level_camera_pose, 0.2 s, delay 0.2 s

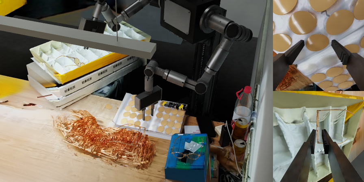R -305 1062 1791, -33 90 -28, -69 -43 -58, 12. L 65 1311 1443, 0 100 -1, 78 1 62, 56. Camera 1375, 0 62 79, 100 0 0
R424766698467590472431457442012 L516828611500600499578501562056

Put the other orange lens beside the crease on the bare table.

R424766698467590472431456443011 L516829611500600499579501562025
